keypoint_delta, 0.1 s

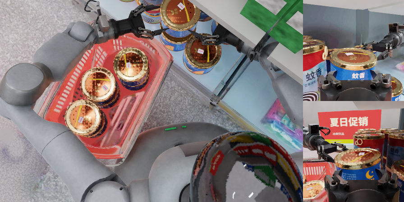R 153 1103 460, -85 18 50, 51 0 86, 82. L 43 1107 473, 94 19 30, 31 0 -95, 82. Camera 1327, 0 99 16, 100 0 0

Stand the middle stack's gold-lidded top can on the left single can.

R494497497500496500493496494 L513495496498497498506497491
